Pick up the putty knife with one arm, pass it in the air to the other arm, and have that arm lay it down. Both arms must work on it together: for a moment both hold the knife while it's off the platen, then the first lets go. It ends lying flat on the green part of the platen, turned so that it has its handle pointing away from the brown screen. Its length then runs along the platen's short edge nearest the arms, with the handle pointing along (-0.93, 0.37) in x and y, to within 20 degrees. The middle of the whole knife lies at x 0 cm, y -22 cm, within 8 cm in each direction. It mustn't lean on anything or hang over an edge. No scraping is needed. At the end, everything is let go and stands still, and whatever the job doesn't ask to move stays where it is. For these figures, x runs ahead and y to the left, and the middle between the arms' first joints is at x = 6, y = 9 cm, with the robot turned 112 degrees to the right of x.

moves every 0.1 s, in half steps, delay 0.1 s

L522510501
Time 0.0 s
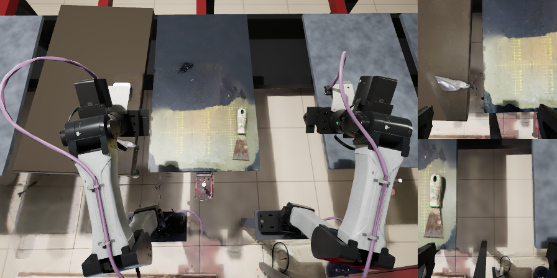C571 R582661322501586550600498502090 L445661321498587549600502500090

L545522503
L585542504504500499500
L609550508508498500500
L620552513515492499500
L619550520517486498500
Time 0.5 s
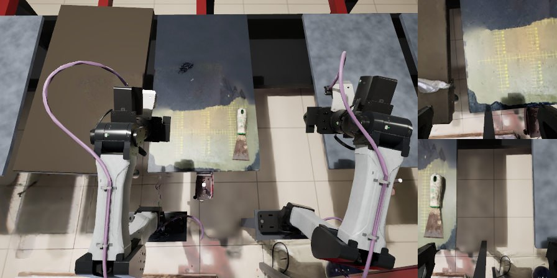C571 R582661322501586550600498502090 L464671319502589546600502491090

L613552527519482498494
L612552531519480496494
L613556535519480496495
L617562536519480496500
L619562537520482494500
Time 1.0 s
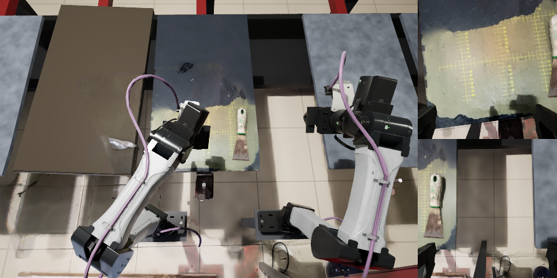C571 R582661322501586550600498502090 L491685321502586551599504490084

L619562537522484495500
L618564539522486493494
L618566539522486493495
L618572539522488493494
L618572541524490493500
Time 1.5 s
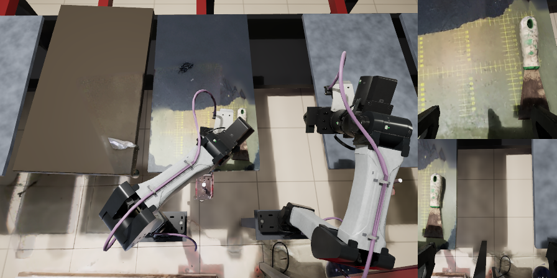C571 R582661322501586550600498502090 L515702324501583556599505491078

L616574548527492492493
L614572556531494489495
L587552558531496489494
L561536554529496489500
L535504541525496490500
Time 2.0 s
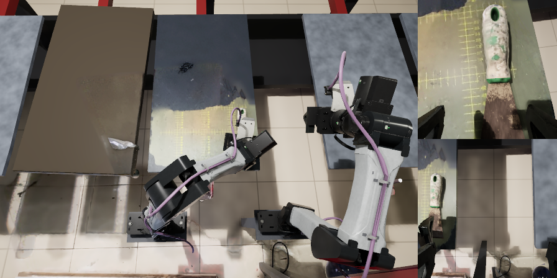C571 R582661322501586550600498502090 L533722330501577564599506491069

L522490530518496492500
L510490519513496497500
L502496511508498502500
L500500508505498503500
L499500506505498503500
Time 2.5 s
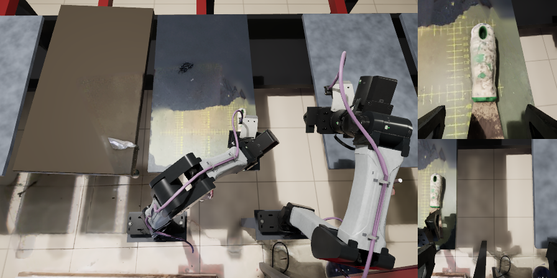C571 R582661322501586550600498502090 L536720333504573569600501493069

L499502504
hold
hold
hold
hold
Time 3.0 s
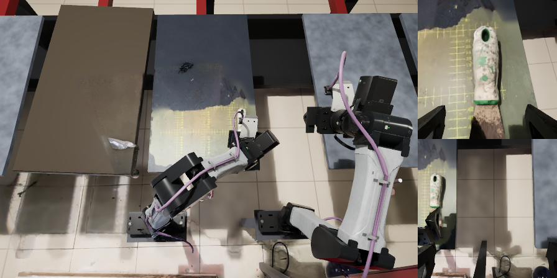C571 R582661322501586550600498502090 L535720334502571570600502494069

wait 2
L501520515
L502536527
L500546535
L499532529
L501520529499498496500
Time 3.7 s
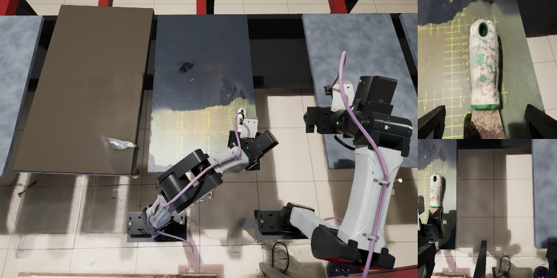C571 R582661322501586550600498502090 L535728336501572570600506493069

L508512527499498494500
L508514525499498494500
L503518521
L500518518
L502514519
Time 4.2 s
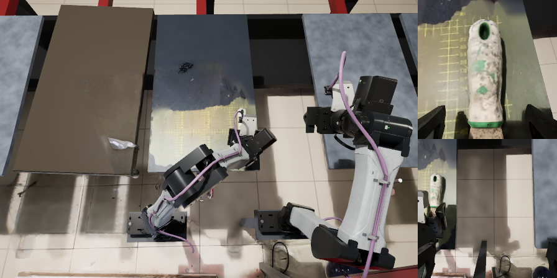C571 R582661322501586550600498502090 L536731340500571570600505495069

L504514519
L506514520
L505510515
L503506511
L502502509
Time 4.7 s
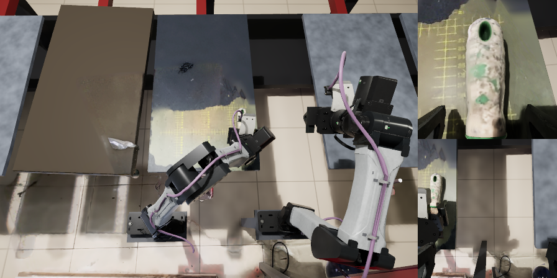C571 R582661322501586550600498502090 L536733342500571571600505495069

L502500509
L502500507
L501500506
hold
hold
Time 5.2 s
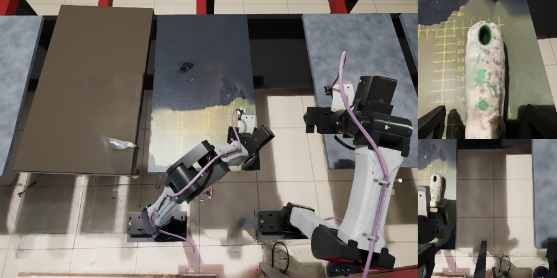C571 R582661322501586550600498502090 L536733343502571570600503495069

hold
hold
hold
hold
L500500500500500500460
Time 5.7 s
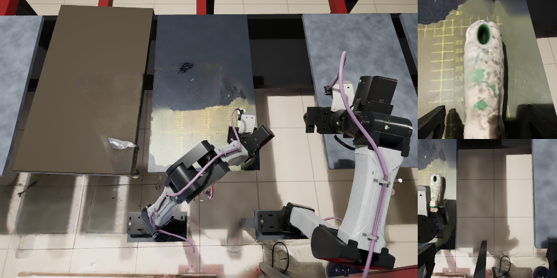C571 R582661322501586550600498502090 L536733342502572570600503494069

L500500500500500500460
L500500500500500500465
L500500500500500500481
L500500500500500500481
L500500500500500500481
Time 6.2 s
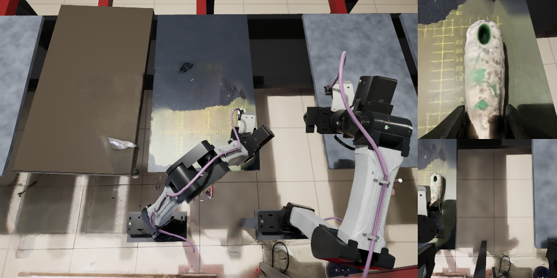C571 R582661322501586550600498502090 L536733342502572570600503494035

R485512505501490502500
R468524507503480505500 L500496500
R439544512508462508500 L498480500
R413550518516446512500 L496464499
R400550523521436515494 L491440496500520500490
R398544529525432516494 L483416492502542500490
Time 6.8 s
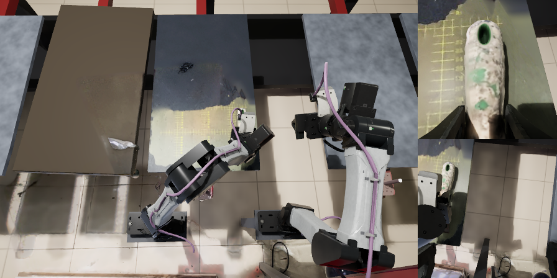C571 R572672322486587548598504522088 L536733342503573569600504492035

R400540531527430517494 L474402490503562497490
R400538530527428517500 L476398490506574493490
R401534528526426519495 L482412488508582492490
R403536526526426519500 L485426478508588494490
R406540523524426520500 L483438469508592494490
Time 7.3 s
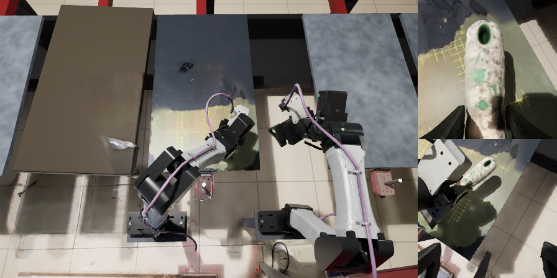C571 R555684326458580544580509560079 L526720341527575561590503457035

R407540517524426520500 L478442464506594493490
R410536513523426522495 L473446459506594491490
R411534510523424522495 L467454449506596493490
R415532504523424522494 L462466437504598493490
R418532499521424524500 L459476431502600492490
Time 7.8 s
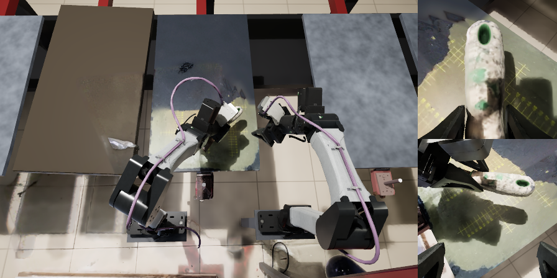C571 R540695329435572527546509588073 L515714339552574541560502420035

R423526494521426524500 L458476428502600492490
R425520494521426524500 L459470432503600488490
R439504496521438524500 L474476438503586486490
R450496492516450520500 L482488436497572487490
R468488486508468516500 L499492436495550488490
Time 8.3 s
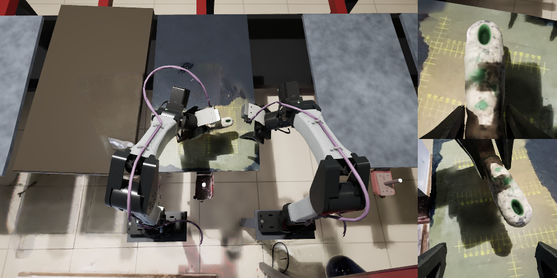C571 R529703331423564505508501600072 L502713334564575514517503402035

R479484485503480513500 L512486449493532486490
R485484486499490512500 L517480463495520486490
R487486487496494509500 L517478473495512486490
R488486489494496509500 L517478479495508486490
R488488489494496509500 L517480481495506486490
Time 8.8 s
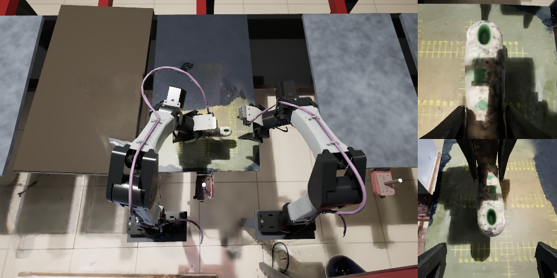C571 R528702330421562502501498600072 L502713329566575505504502400035

R490488491494496507500 L516480485495504488490
R493492494495498505500 L511484490498504491490
R497498495 L508488494
L503492497
L502494499
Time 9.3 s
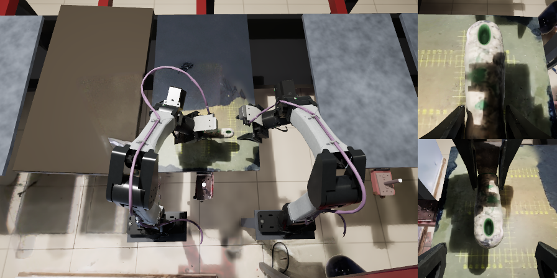C571 R526701329419559499499500600072 L504711327570571501502500400035

L500496500
L500496502
L498496501
L498496501
hold
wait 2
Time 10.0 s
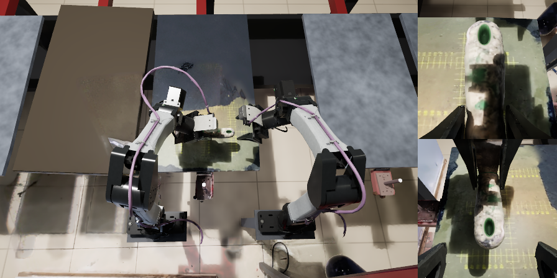C571 R526701329419559499499500600072 L504711327570571502502500400035

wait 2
R482518500
R466534498
R456544496
R469534501
R477528509
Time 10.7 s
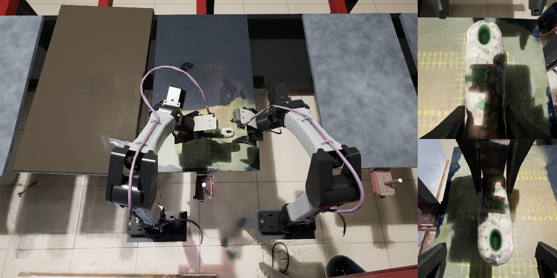C571 R521706326419559496497503600072 L504711327570571502502500400035

R481524512504506499500
R478528505
R481528504
R484524506
R486522507503504497500
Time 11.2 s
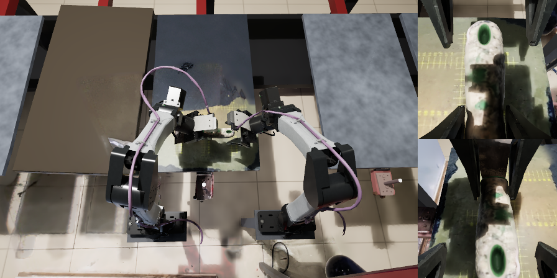C571 R517709327418558498498501600072 L504711327570571502502500400035

R486522505
R487522503
R491520504
R495516503
R499512504
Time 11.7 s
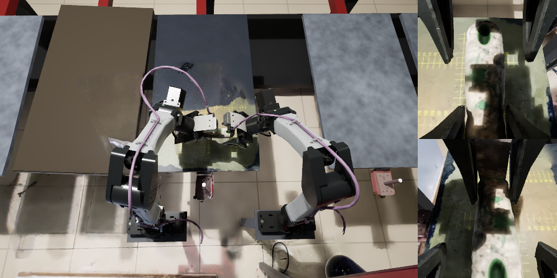C571 R515711327418558498499501600072 L504711327570571502502500400035

R500510502
R500510502
R500510500
R500508500
R502506500
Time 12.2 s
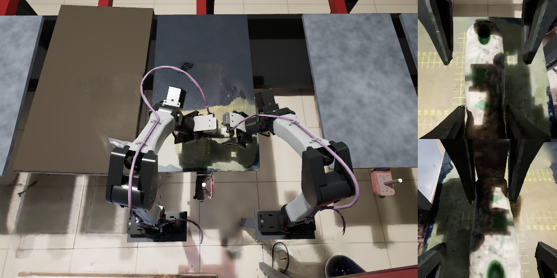C571 R515712327419559499499501600072 L504711327570571502502501400035

hold
hold
hold
hold
R500500500500500500460
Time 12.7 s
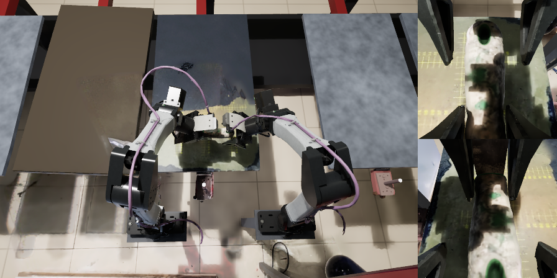C571 R515712327419559500500500600072 L504711327570571502502501400035

R500500500500500500460
R500498500500500500461
R499498498498500500477
R499498498498500500478
R500498498498500500478
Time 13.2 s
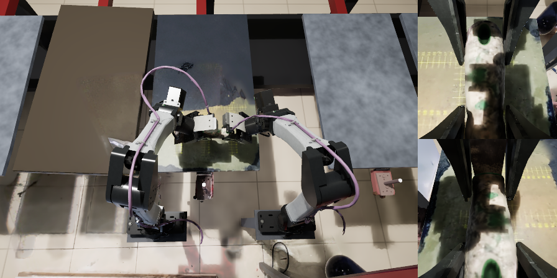C571 R515712328420559500500500600038 L504711327570571502502500400035

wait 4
L502500500500498500524
L502500500500498500524
L500500500500498500519
R497494505 L498502500
R497494505
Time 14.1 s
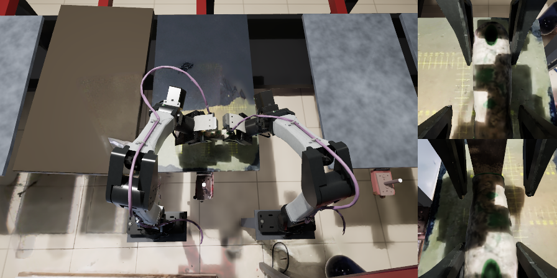C571 R515713327420560499500502600038 L504711328570571502502501400057

R497494505 L499502496
R496516507 L482482496498500501515
R496538507 L466462496498500501515
R497564505 L450440496498500500522
R500580500 L444428495500502500515
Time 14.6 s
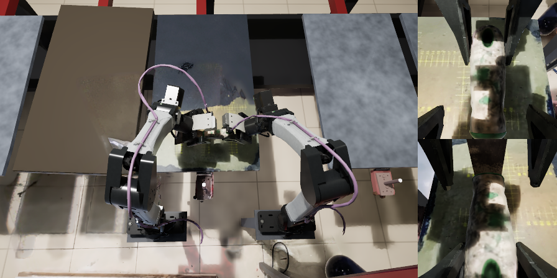C571 R515717328420560500500501600038 L500707329570572504505501400077

R500576498 L449434488498506500508
R499558504 L462448479496508499500
R499542506505498503490 L471460475492508498500
R499534506505498503490 L477466476492508498500
R500530500 L480468481495506497500
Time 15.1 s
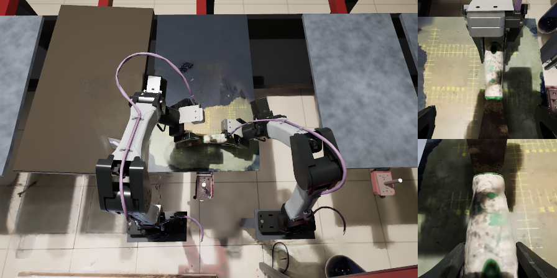C571 R515728328420560499500503600038 L492697329569572505505502400085

R500526498 L483472484497506497500
R501524494 L487478485495506495500
R501522494 L489476487497504495500
R502522492 L490476489497504495500
R502522492 L490478489497504495500
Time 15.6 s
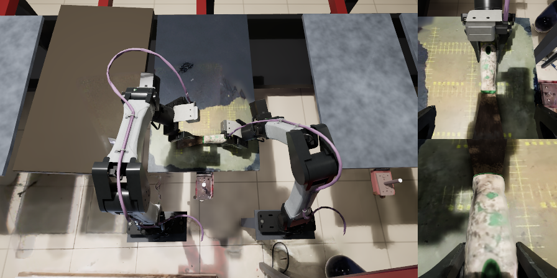C571 R515732329420560499500501600038 L488693328569573504504502400085

R502520492 L492478490497504495500
R502516492 L496484491497504495500
R502512490 L500490492497504495500
R502510490 L502492490497504495500
R502510490 L502492492497504495500
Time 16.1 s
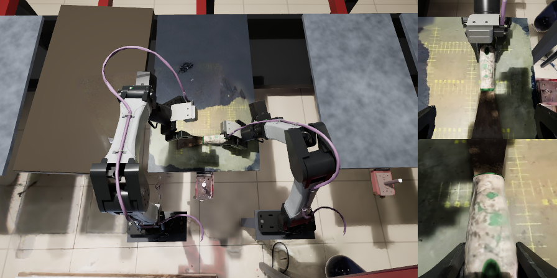C571 R514733329420560500500501600038 L487691328569573503503502400085

R502508490 L501494494
R502508490 L502496499
R501504494
R501502494 L502504500
L500506500
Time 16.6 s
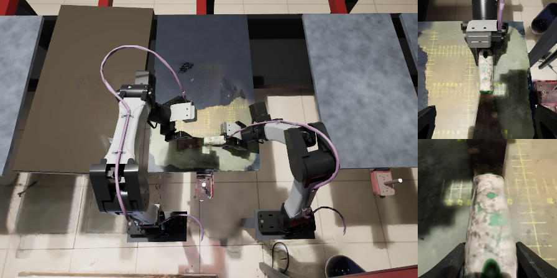C571 R515734328420560499499501600038 L488689327570571502502502400085

L500506502
L500506502
L500506502
hold
hold
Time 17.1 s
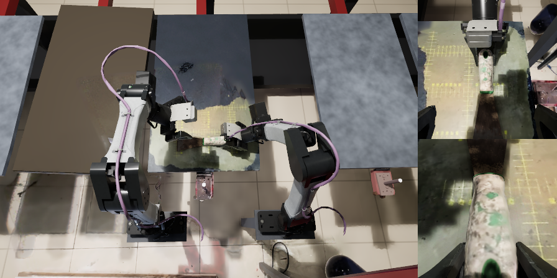C571 R515734328420560499499501600038 L488690327570571501502501400085

hold
R500500500500500500521
R500500500500500500521
R500500500500500500517
hold
